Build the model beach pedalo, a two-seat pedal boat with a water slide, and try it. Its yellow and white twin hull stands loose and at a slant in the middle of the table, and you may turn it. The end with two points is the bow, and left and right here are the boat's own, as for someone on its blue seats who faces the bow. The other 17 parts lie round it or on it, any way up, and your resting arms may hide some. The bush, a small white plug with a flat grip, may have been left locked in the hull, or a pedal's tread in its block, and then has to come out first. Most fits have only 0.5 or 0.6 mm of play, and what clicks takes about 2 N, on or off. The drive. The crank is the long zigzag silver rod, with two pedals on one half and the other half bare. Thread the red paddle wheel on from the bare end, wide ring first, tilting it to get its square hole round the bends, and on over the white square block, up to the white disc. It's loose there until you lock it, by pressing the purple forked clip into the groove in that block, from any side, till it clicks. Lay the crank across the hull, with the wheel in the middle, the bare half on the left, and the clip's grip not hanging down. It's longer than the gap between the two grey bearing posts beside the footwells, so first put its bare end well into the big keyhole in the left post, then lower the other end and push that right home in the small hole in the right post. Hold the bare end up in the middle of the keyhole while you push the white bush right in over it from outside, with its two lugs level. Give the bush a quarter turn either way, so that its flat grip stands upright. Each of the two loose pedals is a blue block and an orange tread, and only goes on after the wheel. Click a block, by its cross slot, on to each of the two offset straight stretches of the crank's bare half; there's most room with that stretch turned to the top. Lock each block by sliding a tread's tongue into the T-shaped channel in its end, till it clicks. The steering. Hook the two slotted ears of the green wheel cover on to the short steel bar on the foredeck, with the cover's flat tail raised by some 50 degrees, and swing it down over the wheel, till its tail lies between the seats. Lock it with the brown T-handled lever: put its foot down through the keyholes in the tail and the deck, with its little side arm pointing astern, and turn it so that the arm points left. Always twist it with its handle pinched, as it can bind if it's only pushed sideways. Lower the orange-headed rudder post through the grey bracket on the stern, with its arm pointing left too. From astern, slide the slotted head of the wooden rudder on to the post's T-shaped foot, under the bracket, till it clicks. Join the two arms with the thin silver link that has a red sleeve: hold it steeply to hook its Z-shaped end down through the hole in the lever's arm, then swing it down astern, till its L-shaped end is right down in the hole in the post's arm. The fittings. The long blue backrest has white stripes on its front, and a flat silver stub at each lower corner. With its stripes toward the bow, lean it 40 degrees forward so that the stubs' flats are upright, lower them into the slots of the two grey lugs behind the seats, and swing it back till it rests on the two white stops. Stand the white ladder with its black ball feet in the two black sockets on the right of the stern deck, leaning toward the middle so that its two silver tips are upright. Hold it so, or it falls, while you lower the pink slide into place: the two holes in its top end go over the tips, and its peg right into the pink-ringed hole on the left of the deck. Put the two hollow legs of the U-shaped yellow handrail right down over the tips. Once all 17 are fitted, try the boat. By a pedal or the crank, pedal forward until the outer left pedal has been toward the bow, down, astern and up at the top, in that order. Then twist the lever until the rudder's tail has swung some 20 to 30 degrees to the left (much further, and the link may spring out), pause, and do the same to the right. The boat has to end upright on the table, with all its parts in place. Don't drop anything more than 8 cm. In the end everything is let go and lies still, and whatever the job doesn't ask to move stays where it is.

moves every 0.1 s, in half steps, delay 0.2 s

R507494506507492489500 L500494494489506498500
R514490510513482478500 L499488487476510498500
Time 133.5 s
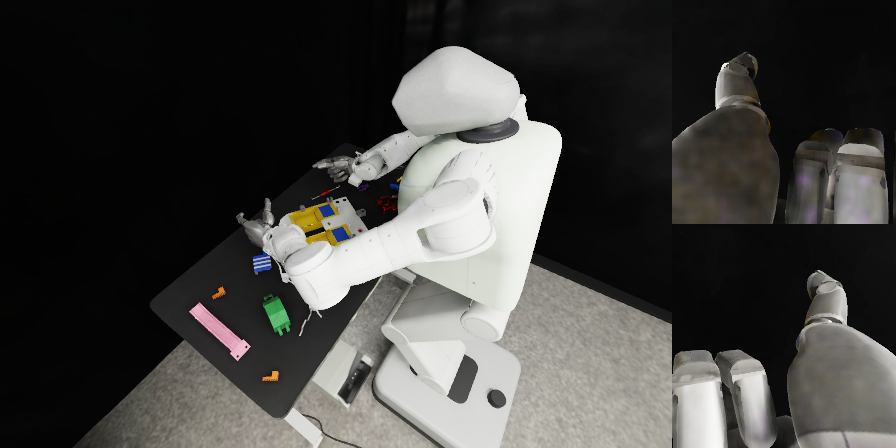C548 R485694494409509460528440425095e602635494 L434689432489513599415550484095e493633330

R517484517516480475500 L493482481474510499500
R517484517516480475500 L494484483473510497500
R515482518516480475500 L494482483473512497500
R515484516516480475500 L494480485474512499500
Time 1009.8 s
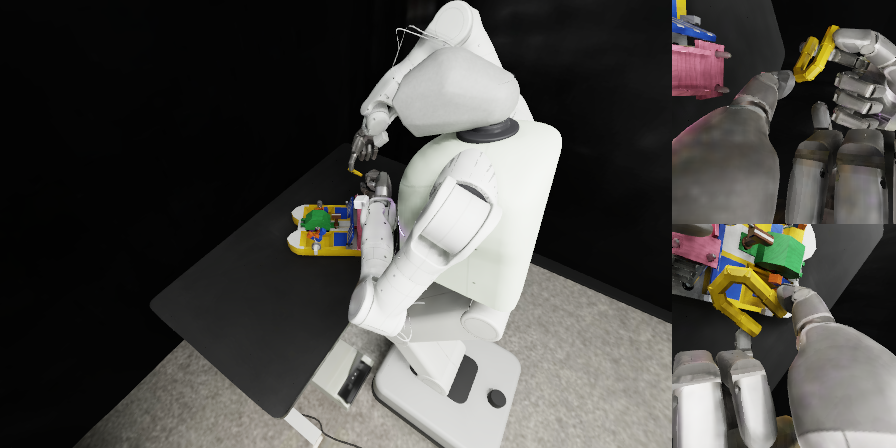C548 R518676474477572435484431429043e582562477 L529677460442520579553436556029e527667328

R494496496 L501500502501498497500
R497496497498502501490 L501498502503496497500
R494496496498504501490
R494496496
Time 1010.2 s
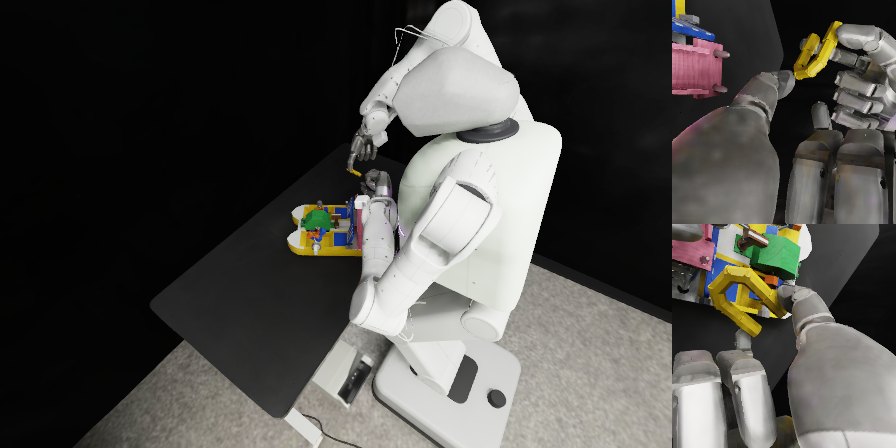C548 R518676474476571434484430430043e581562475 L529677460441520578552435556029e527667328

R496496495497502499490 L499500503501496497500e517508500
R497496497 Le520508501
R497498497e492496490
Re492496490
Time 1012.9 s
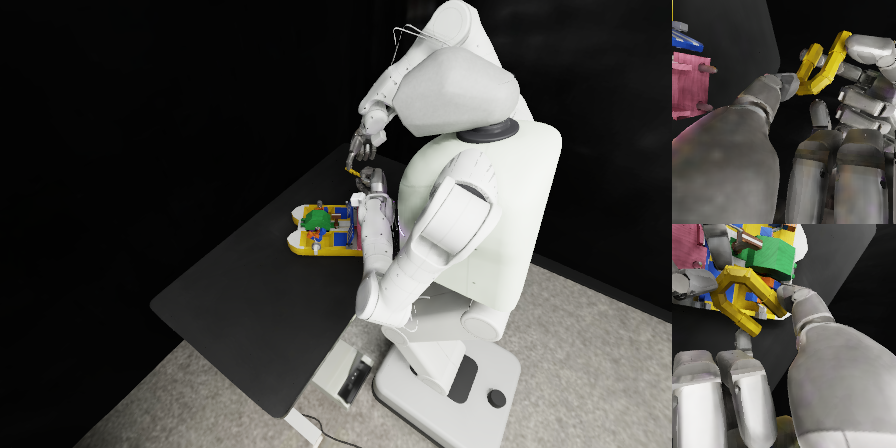C548 R517675473475570434482429432043e580561474 L525678466439521577549433557022e531670333

L498500505
L496500506e510504505
L496502506e510504505
L498502505
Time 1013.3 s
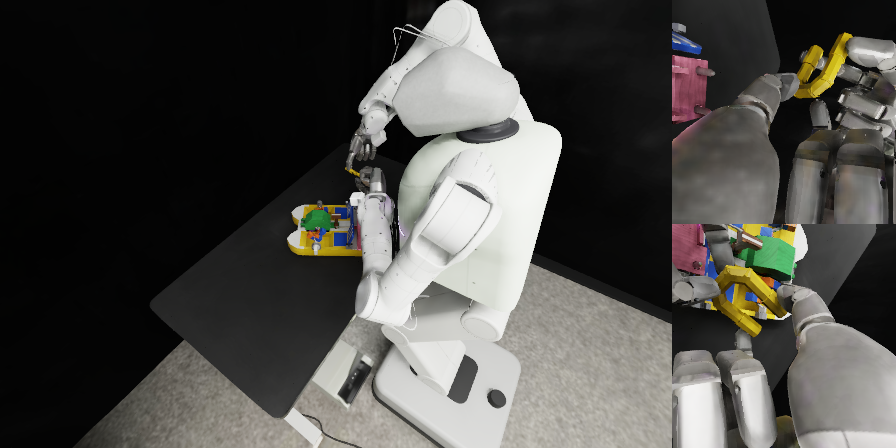C548 R517675473475570434482429432043e580561474 L524678467439521577549433557022e531670334

L497500503
hold
hold
hold
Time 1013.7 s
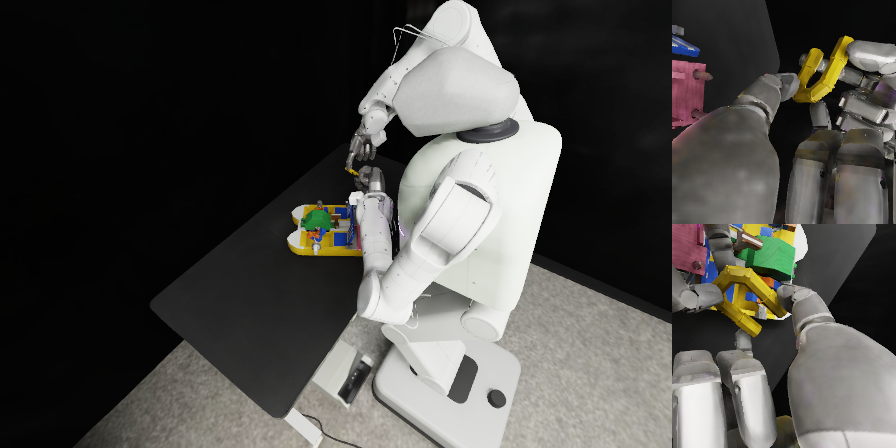C548 R517675473475570434482429432043e580561474 L523679467439521577549433557022e532670335

hold
L500500500502500499479
L500500500502500499479
L500500500500500500495
L500500500500500500495
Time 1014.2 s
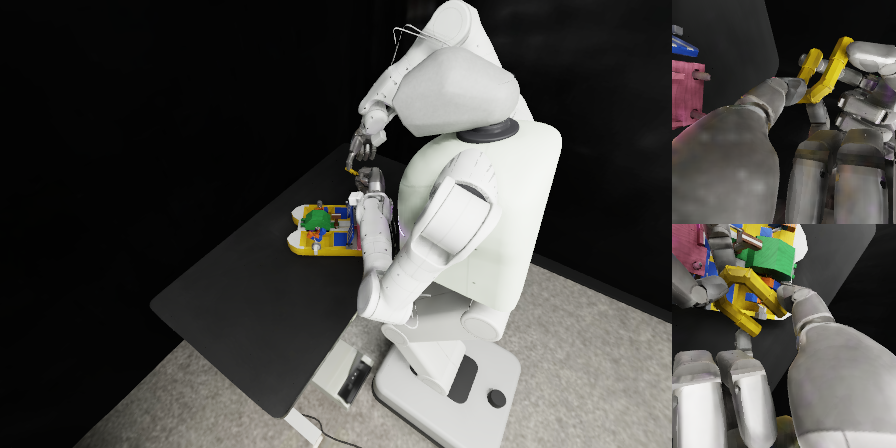C548 R516675473475570434482429432043e580561474 L523679467439520577548433556009e532670335

L500500500500500500495
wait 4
R501500502500500500521
R501500502500500500521
R500500500500500500512
hold
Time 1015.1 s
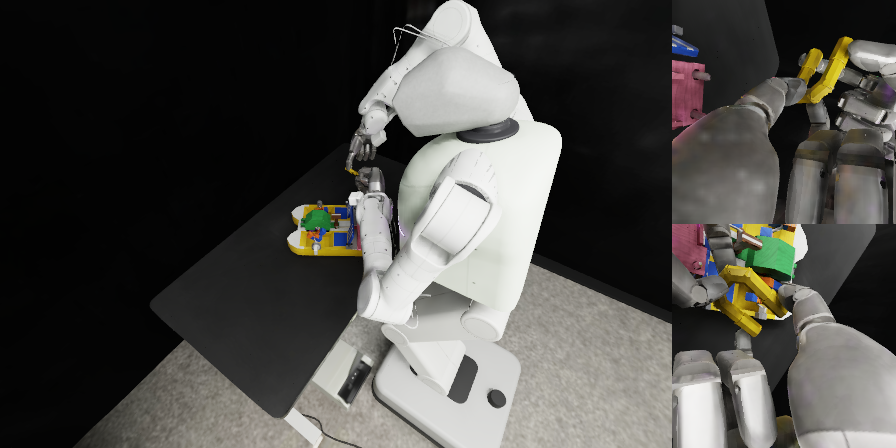C548 R517675473475570434482429432051e580561474 L523679467439521577548433556009e532670335

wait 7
R508494505
R517486511
R519482512
R519482512
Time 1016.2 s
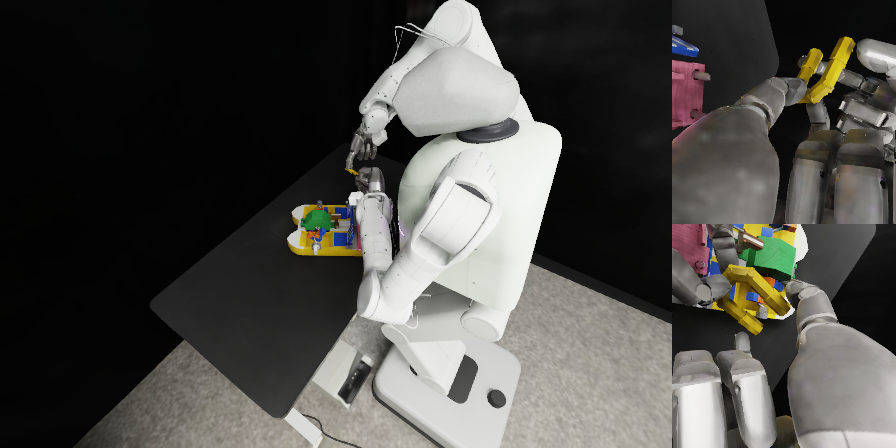C548 R518674473475570434482429432057e581560474 L523679467439521577548433556009e532670335

R518484513
R509492507e503490490
R503498503e496494491
hold
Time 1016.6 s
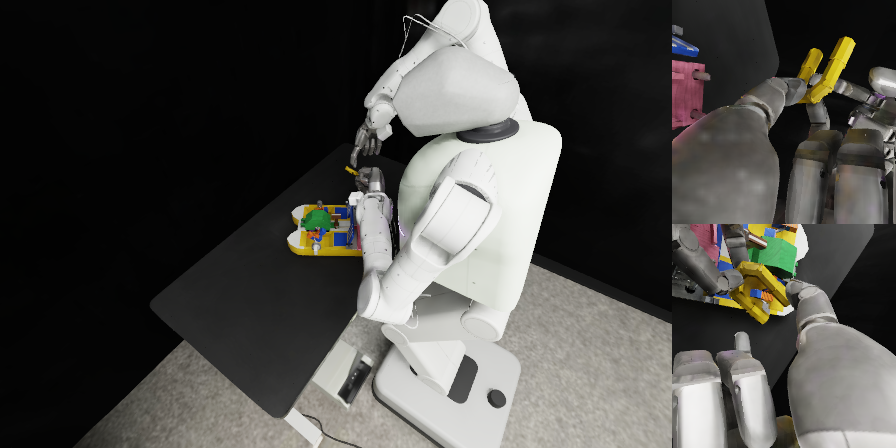C548 R522671476475570434482429432057e585557474 L523679467439521577548433556009e532670335

hold
hold
R507504508496504501536
R515508518494508502536
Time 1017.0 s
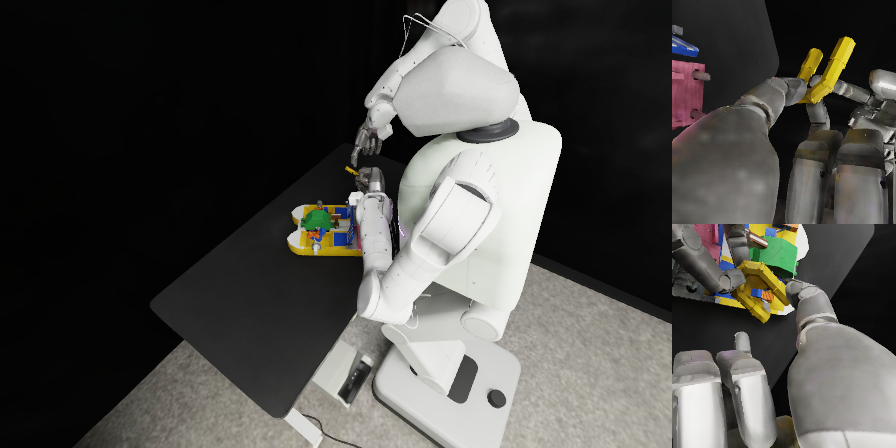C548 R522671476475570434482429432057e585557473 L523679467439521577548433556009e532670335

R517508521494508500519
R517508521492508501500
R517508521492508501500
R517508521494508500500e505506509
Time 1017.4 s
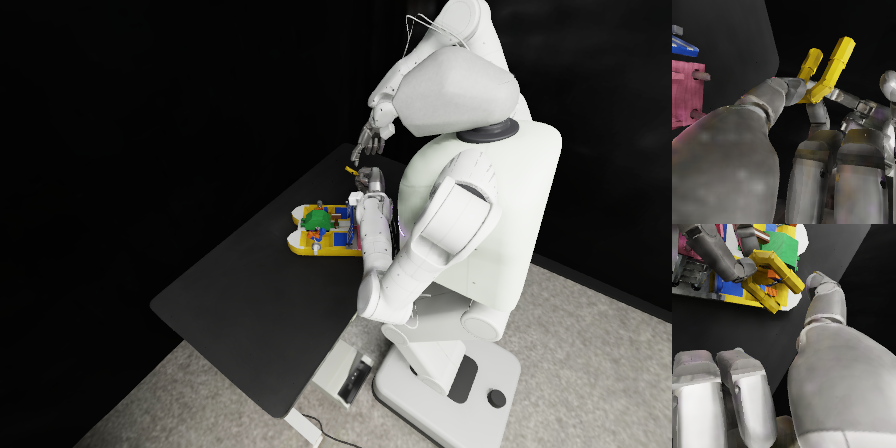C548 R525672480470567432479426436092e587558476 L523679467439521577548433556009e532670335

R516508520494508502500e502504506
R515510516493510503500 L494490500502500506495
R515512516490510502500 L490478502505500513495
R515512516489510500500 L487474501506500515495
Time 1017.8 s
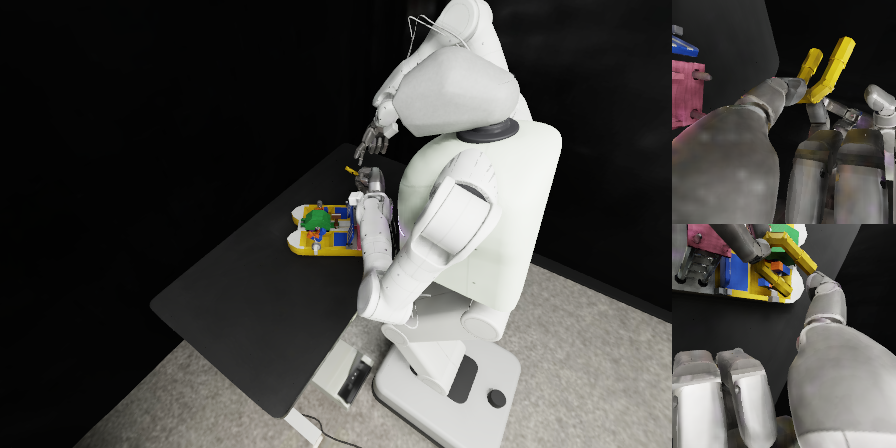C548 R528674484466564431477423441092e588560478 L523678467439520577549433556009e532670335

R515512516490512502500 L487476501506500515495
R512510515492512501500 L489478500505500513495
R508510510492510501500 L490478502504500516495
R508512505490510502500 L489476500505500518495
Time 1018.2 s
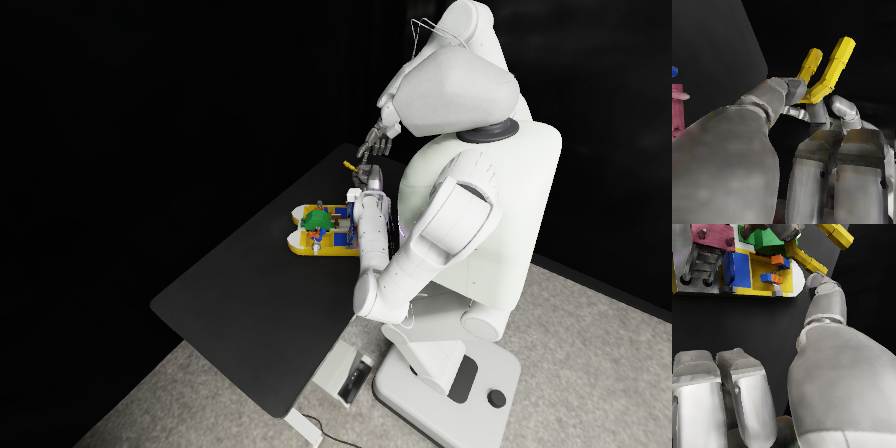C548 R531676487460558429473419448092e591563482 L521673468438510577556436553009e529669335

R508514505488512502500 L487474501506500515495
R508514505490512502500 L487474501506500515495
R506510504492510501500e498508505 L492478501505500513495
R503510503490510502500e495510504 L494478500505500513495
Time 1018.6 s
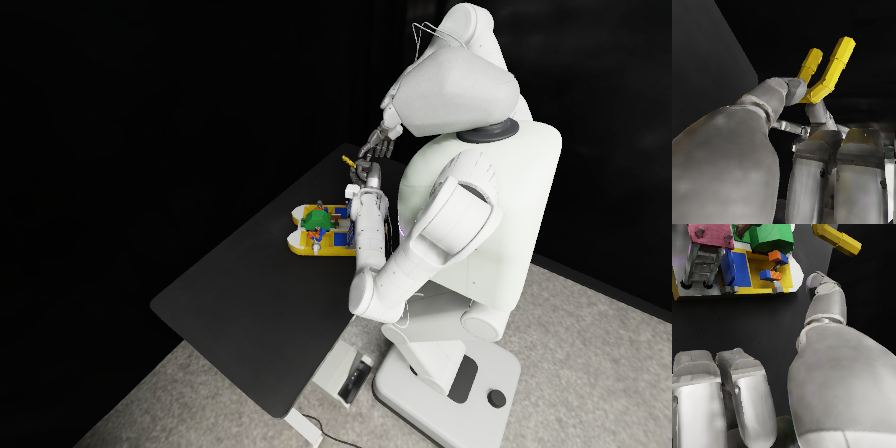C548 R533679488453552429470414458092e593566485 L518667468437499578564442551009e526668335

R505512502490512502500 L496474500506500517495
R507514502489514500500 L496472500507502519495
R505514502487514501500 L496472500505502519495
R503510501492508501500 L497484499502500510495
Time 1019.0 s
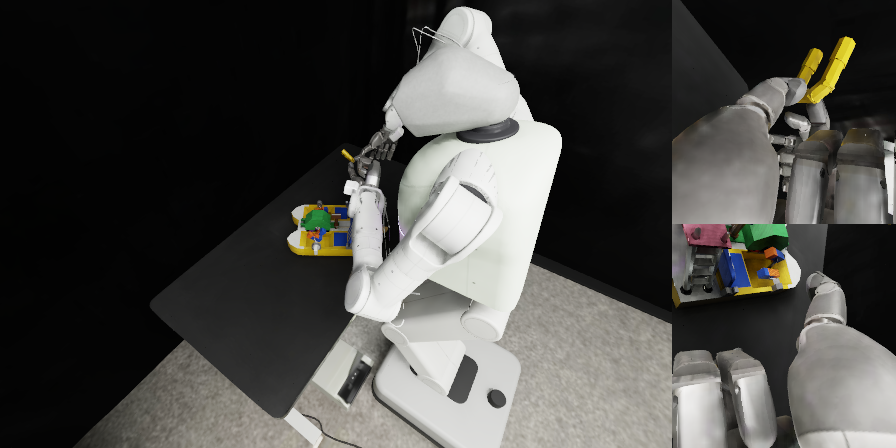C548 R534681489447547429468412466092e593568487 L517663468438490578569447548009e524667336

R501510497492508501500 L497484499504500511495
R500512496490512502500 L498478501506502517495
R503514497488514502500 L498472501505502519495
R503514497488514502500 L499474498505502518495e496498500
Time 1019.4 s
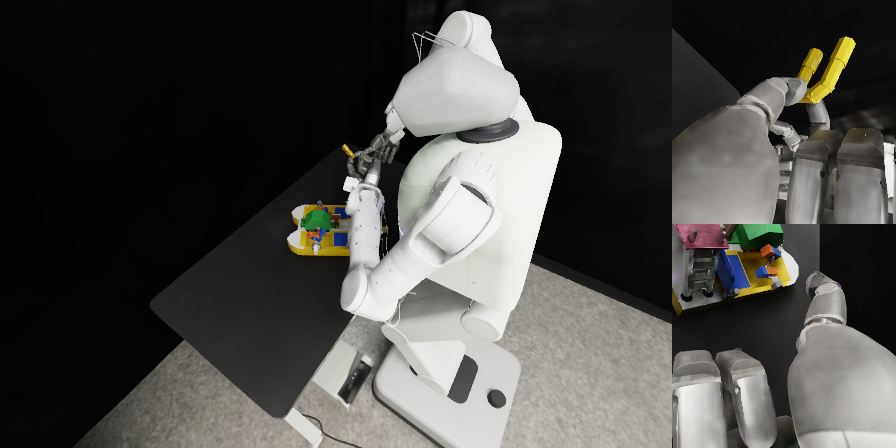C548 R534684488441540430466409476092e594571490 L517658468441479578576454545009e522665336

R500514496488514502500 L501476497506502517495e496498500
R499516492487514501500 L504476499507504519495
R498516490485514501500 L502472499506504521495
R500512494490512502500 L500478500505502518495
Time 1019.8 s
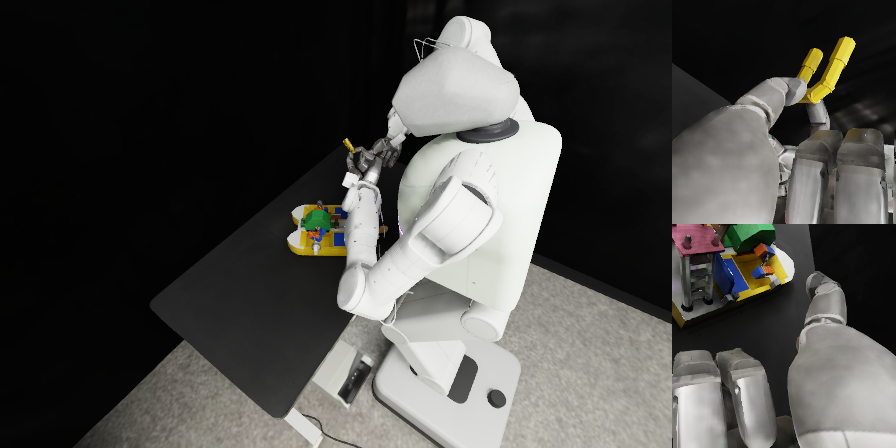C548 R534687487433533434466407488092e596575492 L517652467446467578583463542009e519664336

R496512489490512502500 L502480499506502515495
R490514480488514502500 L504480499505502518495
R491516478487514501500 L503478497505502519495
R492514479489512500500e491516504 L501478497505502519495
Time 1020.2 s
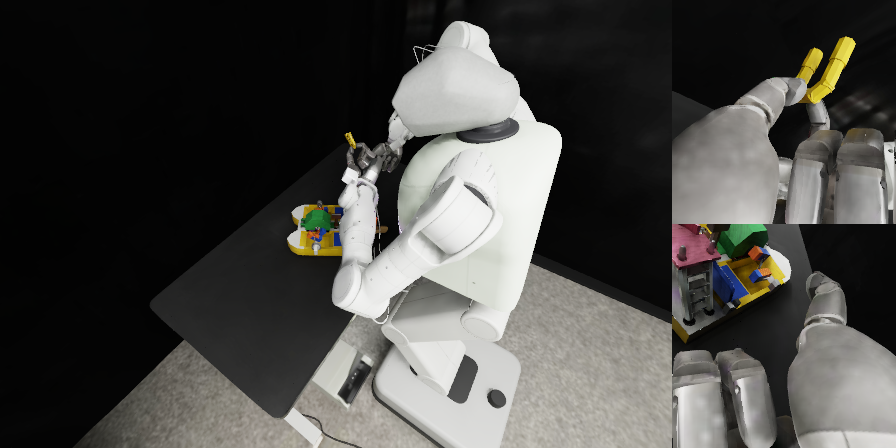C548 R533689484426527438467406499092e596579494 L518647467452458577588473539009e516662336

R490512480492510501500e487512501 L502484499504502516495
R487510477492508501500 L502488499504500511495
R487508477492508501500 L502488499504500509495
R487508477494508500500 L502488499502502512495
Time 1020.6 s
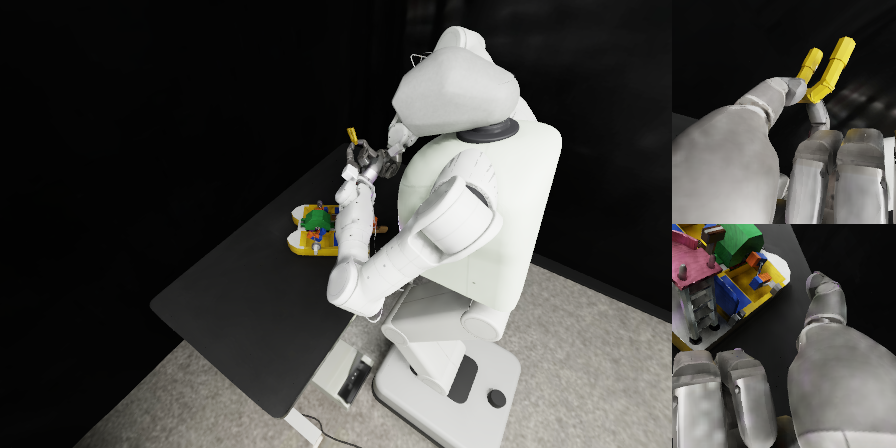C548 R531692480421522442467406509092e595582495 L518644467459450576591481537009e514660337

R487510477494508500500 L504488499502502512495
R487510477492508501500 L504490499502502512495
R490508480494508500500 L502492499504500509495
R496504491 L503484497505500519495
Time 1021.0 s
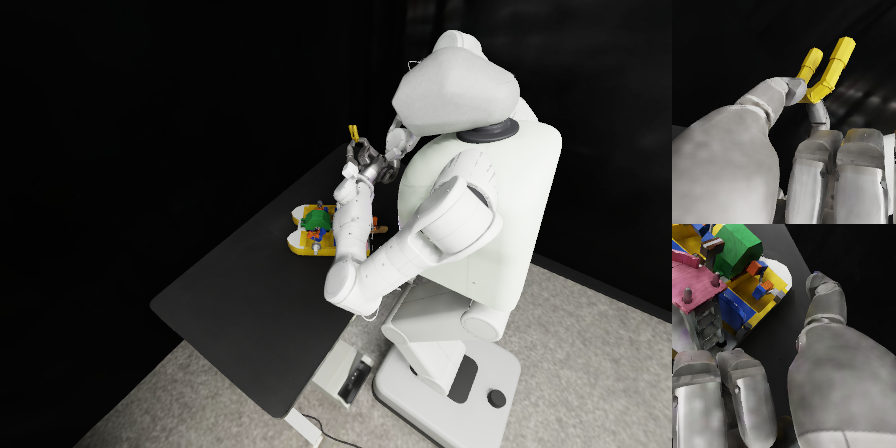C548 R528693475418518446469406516092e594585496 L519641467464445575593489536009e512659337

L507476495507502529495
L503482497506502521495
L504484499505502524495
L504480499506502534495
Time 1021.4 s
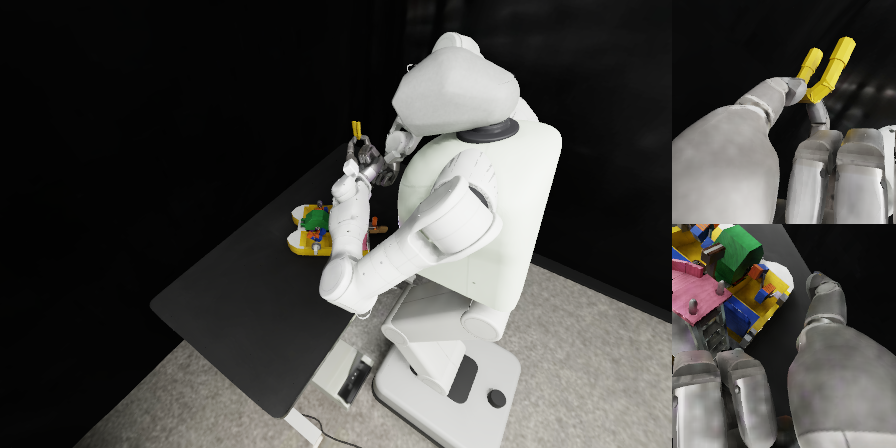C548 R527694474417517447469406517092e593586496 L520638466474437573594501535009e509656337

L501480497508500538495
L499482498510498537495
L495484498510498537495
L493486498508498538495
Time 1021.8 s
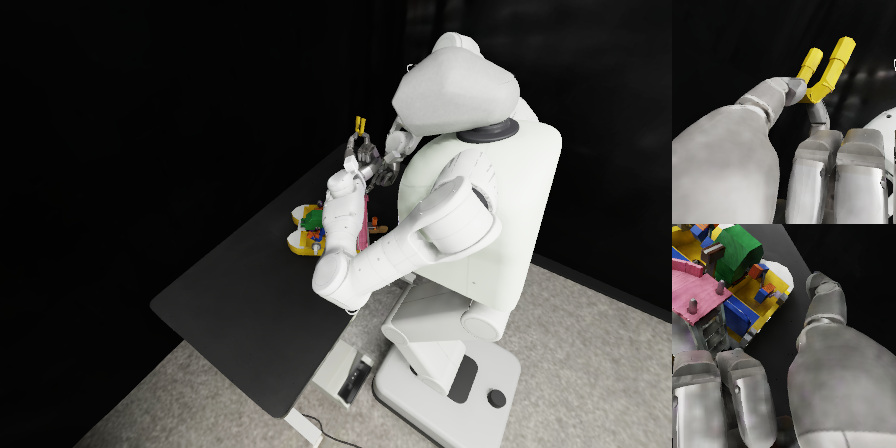C548 R527694474417518447469406517092e593586496 L521634466492429570591524535009e505652338

L490490502508496538495
L488490502508494538495e470462505
L484490502509492535495e470460505
L477490502510492537495
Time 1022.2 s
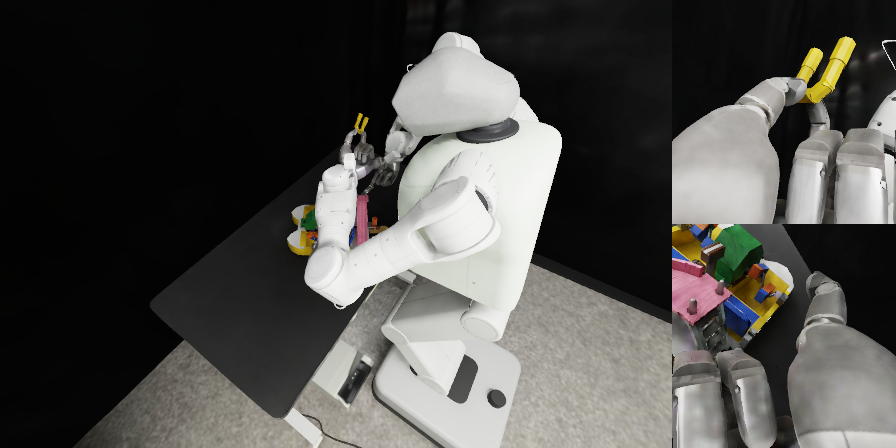C548 R527694474417518447469406517092e593586496 L519632466511425565580546539009e501647339

L476492505509492535495
L476492505508490533495
L484496504506494521495
L484496504506496517495e485476506
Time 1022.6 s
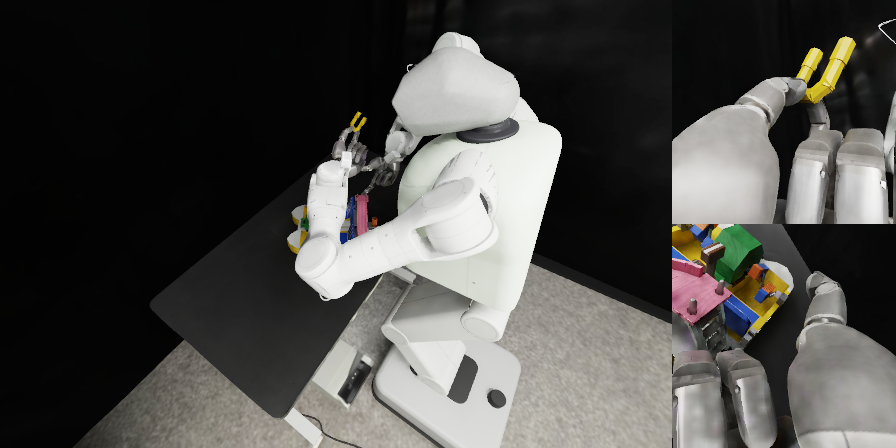C548 R527694474417518447469406517092e593586496 L515630467525425562565560547009e497642340

L484494504507494519495e483472506
L482492503507492519495
L485496501506494515495
L486496503505496513495
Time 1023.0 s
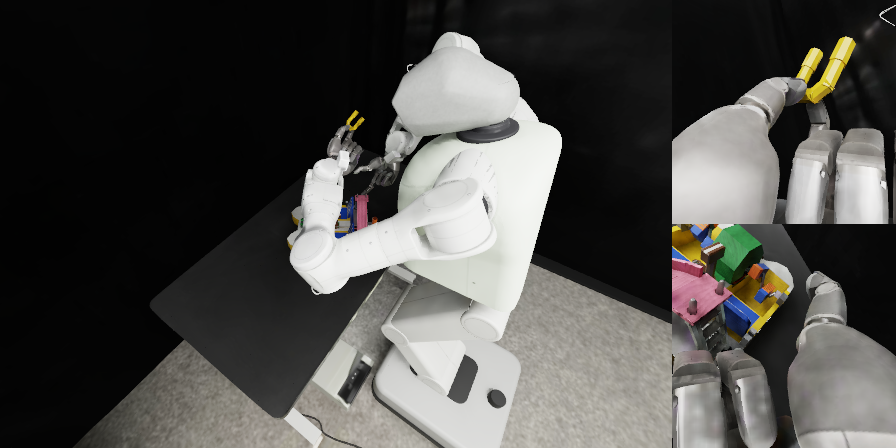C548 R527694474417518447469406517092e593586496 L512629467533427559552567553009e494637341

L486496503505496513495
L488496502505496513495
L490496502504496511495e491480504
L492496501504496509495e491480504
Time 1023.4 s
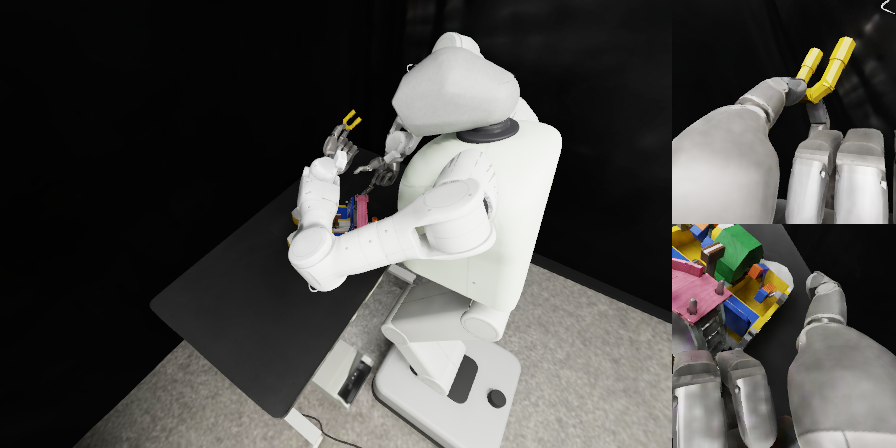C548 R527694474417518447469406517092e593586496 L509629468538428558545569556009e493636341

L490496502504498509495
L493498503503498507495
L494496502502498506495
L494498500502498506495
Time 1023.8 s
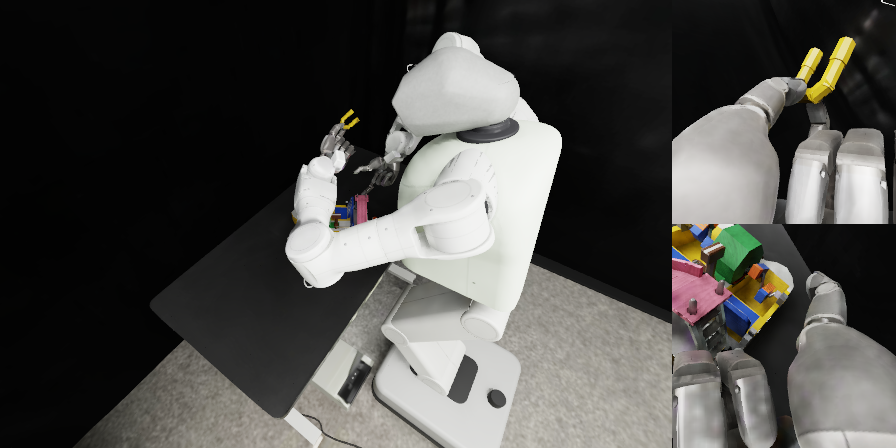C548 R527694474417518447469406517092e593586496 L507628468542429557539571559009e492633342

L494498500503498507495
L494498500503498507495
L493496503503498507495
L493498503503498507495
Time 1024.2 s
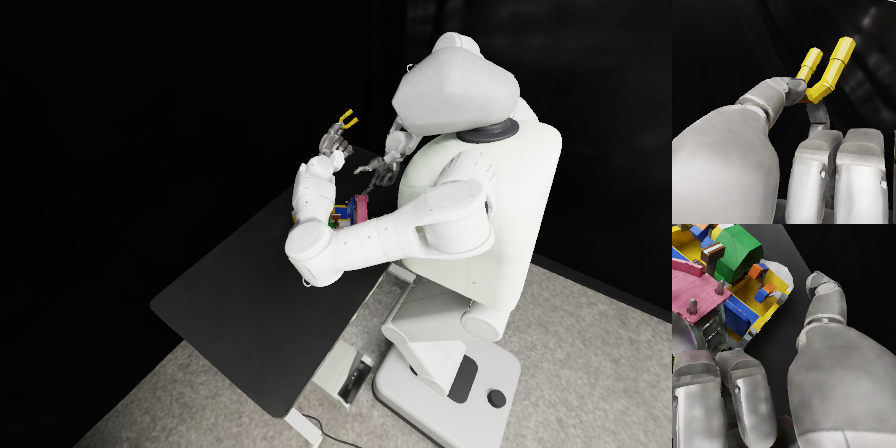C548 R527694474417518447469406517092e593586496 L506628468545431556534572561009e492633342

L494498500505498507495
L494498500504498505495
L494496502502498506495
L494496502503498507495e494488502
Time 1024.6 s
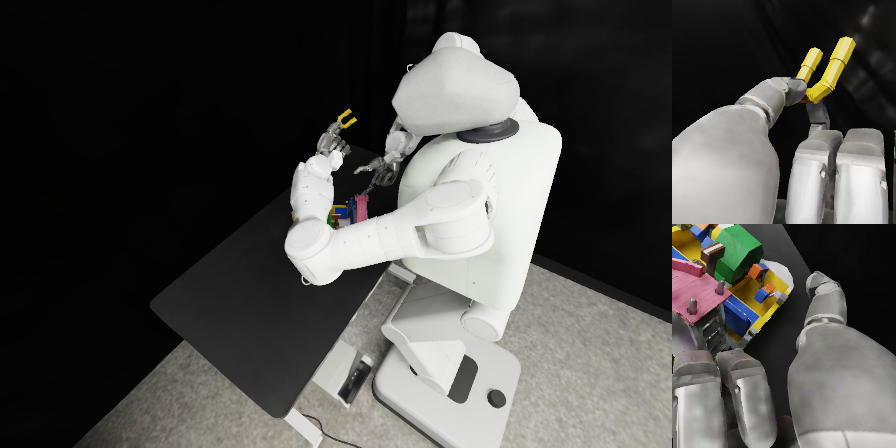C548 R527694474417518447469406517092e593586496 L505627469547431556530572563009e492632343

L496498501502498506495
hold
hold
hold
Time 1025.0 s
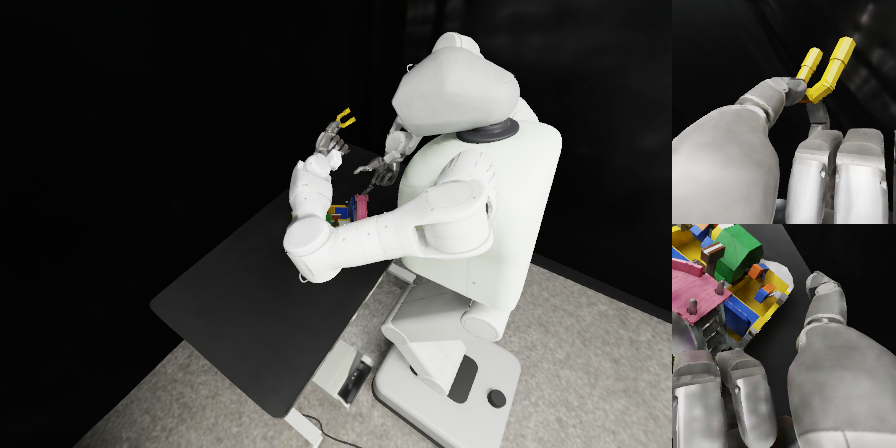C548 R527694474417518447469406517092e593586496 L504627469549433555527572564009e491630344

hold
L488496502506496515495
L478492504511492528495
L484492504509496518495
L486492503510496520495
L482492505512494532495
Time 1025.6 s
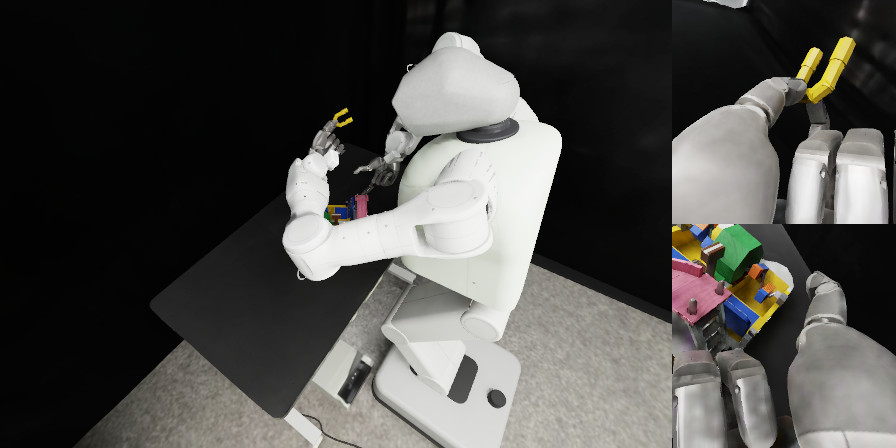C548 R527694474417518447469406517092e593586496 L501626469555436554516571568009e490629344

L485492506513496536495
L491496505513498536495
L496500506512500536495
L500502506510502537495
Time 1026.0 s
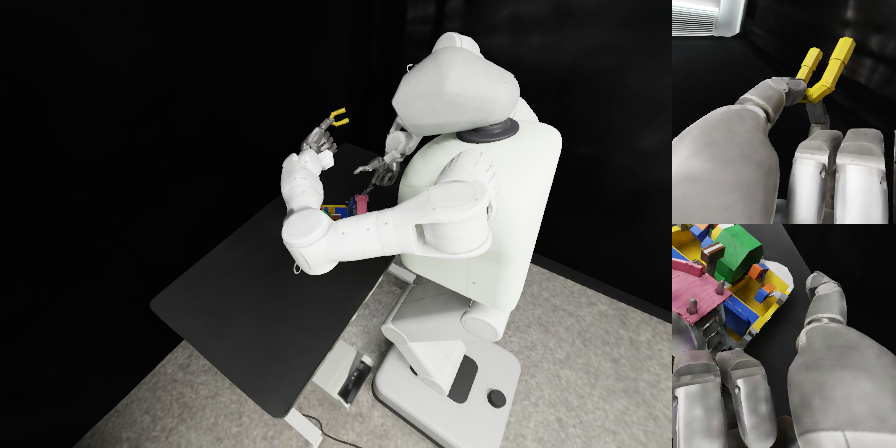C548 R527694474417518447469406517092e593586496 L498625470569447550496566575009e490627347

L507506506507504536495
L513512506507504536495
L517516504507506536495
L517518504504506533495
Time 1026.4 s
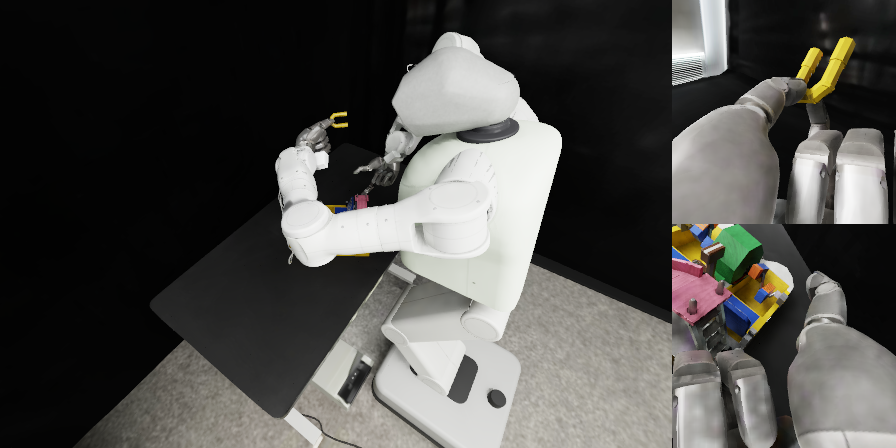C548 R527694474417518447469406517092e593586496 L499627472582466546480558579009e489624350

L512512504501504521495
L511514502501504519495
L515520501500506523495
L515520501502508523495
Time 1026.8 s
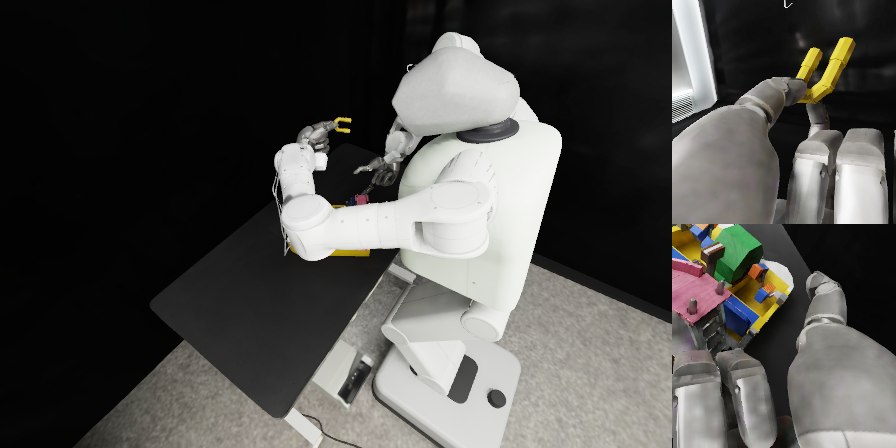C548 R527694474417518447469406517092e593586496 L502630472589482542472551581009e489622353

L515520501502508523495
L517522500500506523495
L515522501500506523495
L511514500501504515495
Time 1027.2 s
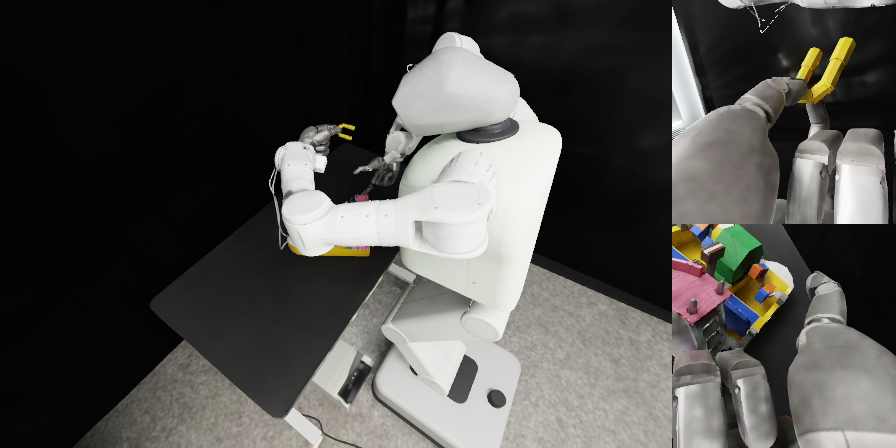C548 R527694474417518447469406517092e593586496 L505635472593498537468545583009e489620354

L511514500501504513495
L513520499501506519495
L515522499500508522495
L511518500499506515495
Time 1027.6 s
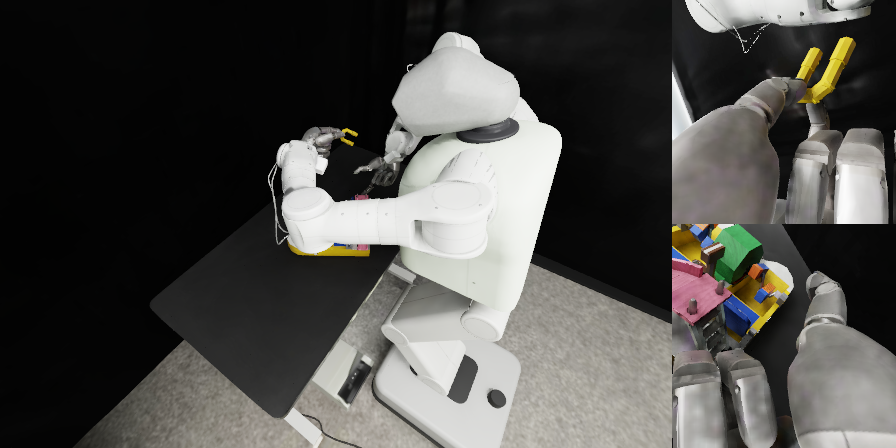C548 R527694474417518447469406517092e593586496 L508639472594508534466541584009e489619355

L510518498501506515495
L512522498501506519495
L512522498501506521495
L512518498500506517495
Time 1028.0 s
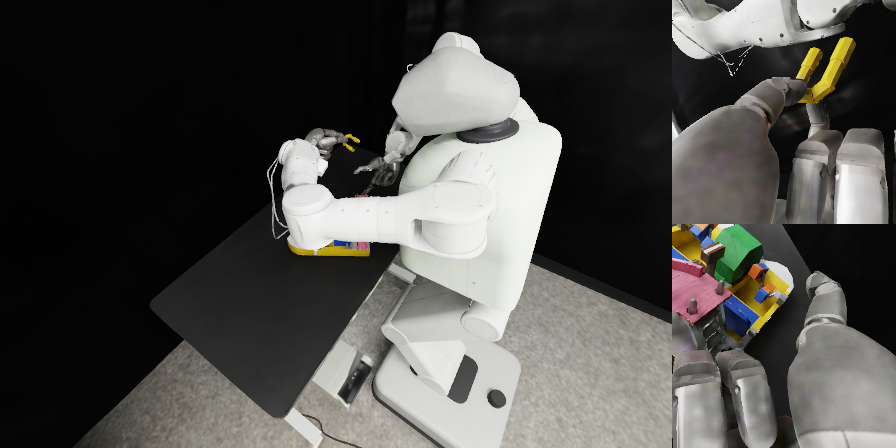C548 R527694474417518447469406517092e593586496 L510644472593522529464536586009e489618357

L512520498499506515495
L511524496500508517495
L511524496501508519495
L510520498502506516495
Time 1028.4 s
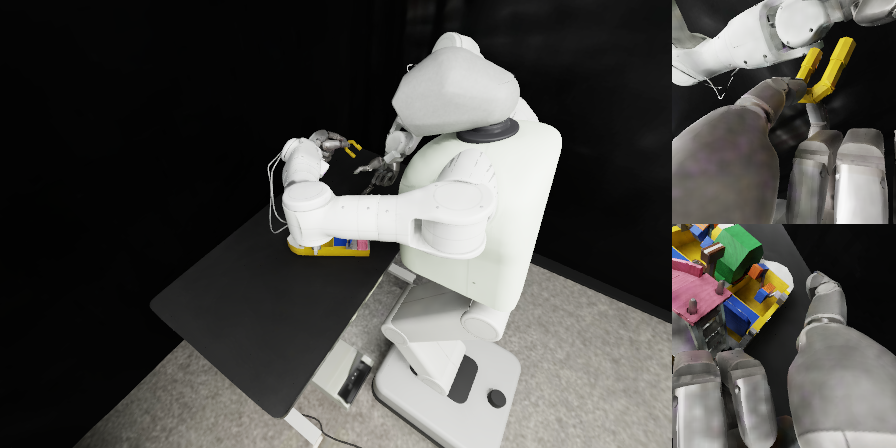C548 R527694474417518447469406517092e593586496 L513649471591534524464531588009e489616357

L511520496502508516495
L511522494503508518495
L511522496503508518495
L509520496501508515495
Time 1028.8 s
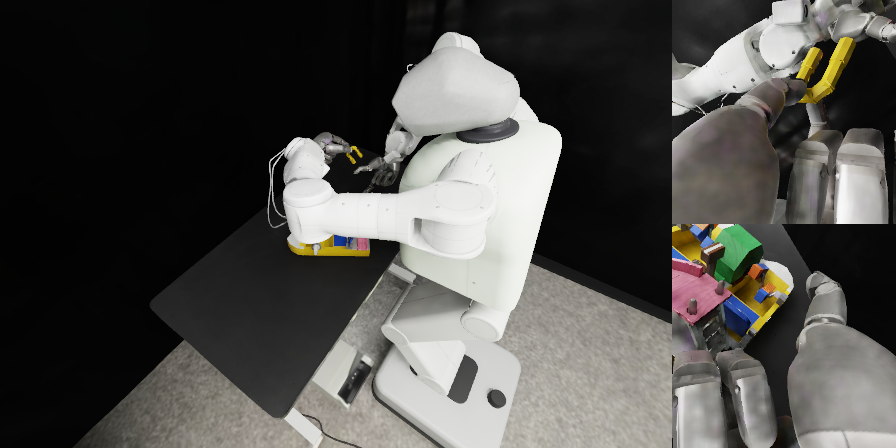C548 R527694474417518447469406517092e593586496 L515653470586546520465525590009e489615359

L511520496502508516495
L511524494503510518495
L511524494503510518495
L509518495501508515495
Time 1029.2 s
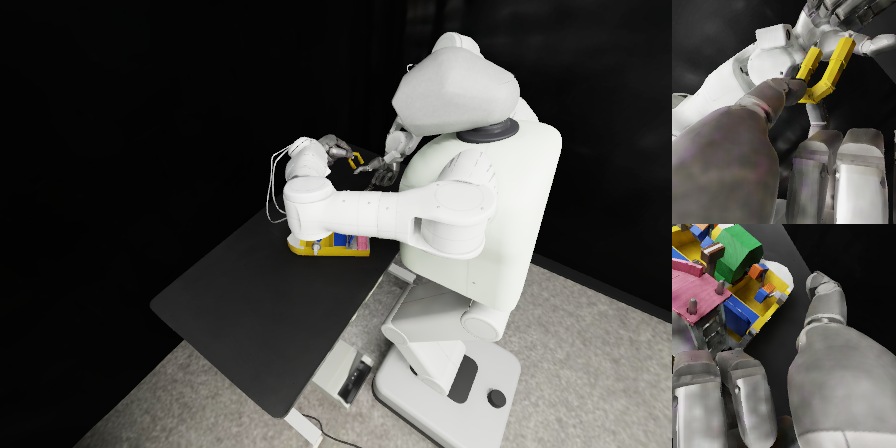C548 R527694474417518447469406517092e593586496 L517658469581557515469519593009e489614359

L511518494503510514495
L511522494505512518495
L512524491505512518495
L511518494503508514495
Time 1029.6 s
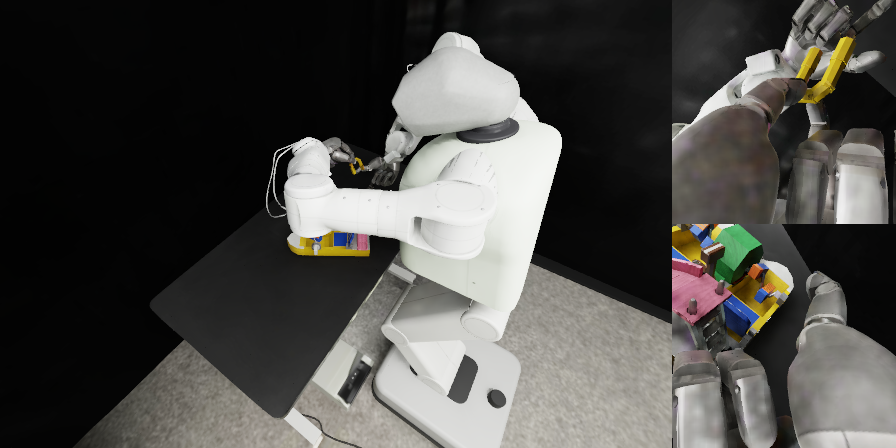C548 R527694474417518447469406517092e593586496 L519662467575565511473515595009e489613360

L511518494503510514495
L512522491504512516495
L512524491504512516495
L511518494503510514495
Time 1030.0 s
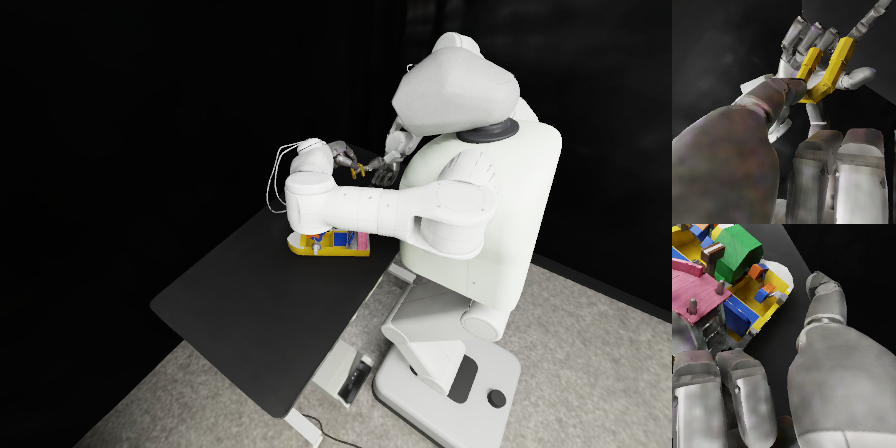C548 R527694474417518447469406517092e593586496 L521668466567574507480509598009e489612362

L512516493504510511495
L512518493504512511495
L512518493504512511495
L511514494504510511495
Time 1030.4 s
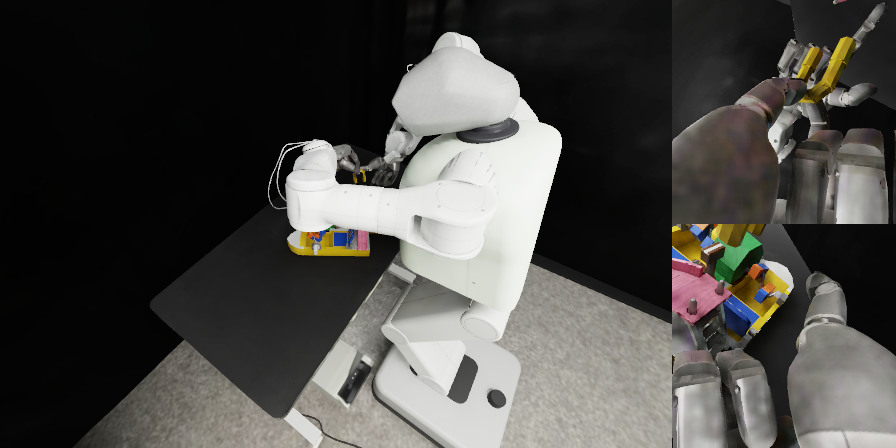C548 R527694474417518447469406517092e593586496 L523672464560580504488504599009e490611363

L511514494504508509495
L507514497502506506495
L506514498501504504495
L504512499501504504495
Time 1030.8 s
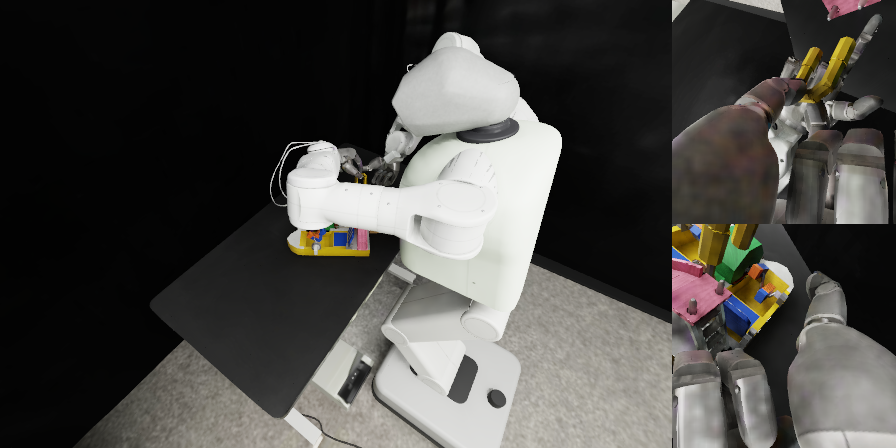C548 R527694474417518447469406517092e593586496 L525675463555584502494501600008e490611363

L504512499
L504510499501502502495
L504510499
L502508499501502502495
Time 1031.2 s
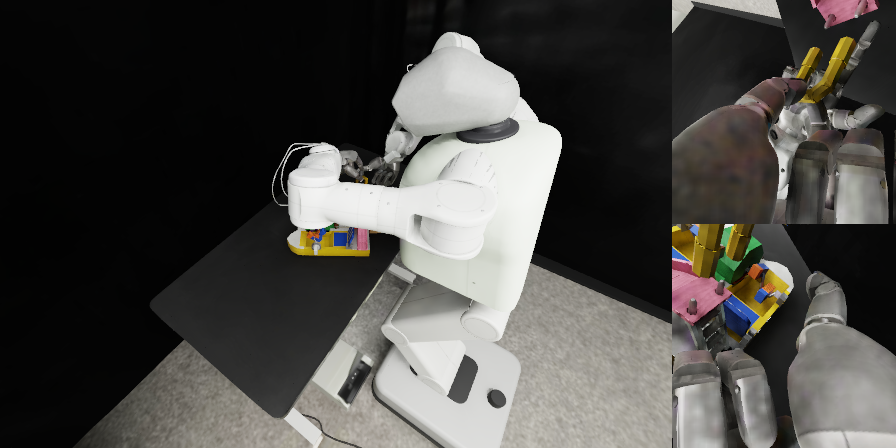C548 R527694474417518447469406517092e593586496 L526677462553585502495500600008e490612364

L502508499
L502506499501502502495e502512499
L502508499
L501508497501502502495
